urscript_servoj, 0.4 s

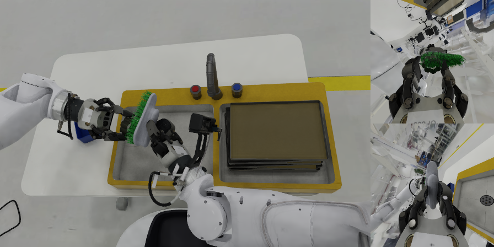R joints -41 -45 -17 -107 22 -10 -53, 414 -25 292, 82 57 4, 29 -36 -89, 23. L joints 35 -61 -14 -51 -67 41 -77, 421 51 273, -27 -93 -24, 83 -35 42, 48. Camera 145 -211 867, 42 17 -89, 4 -98 -17
servoj([-0.7079, -0.7832, -0.2992, -1.8709, 0.3888, -0.1832, -0.9229]) # right
rq_move(203) # right
servoj([0.6107, -1.0660, -0.2477, -0.8856, -1.1727, 0.7199, -1.3380]) # left
rq_move(146) # left

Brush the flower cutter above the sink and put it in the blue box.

servoj([-0.6922, -0.7681, -0.2914, -1.8761, 0.3961, -0.1913, -0.9107]) # right
rq_move(255) # right
servoj([0.6113, -1.0678, -0.2434, -0.8834, -1.1701, 0.7214, -1.3412]) # left
rq_move(162) # left
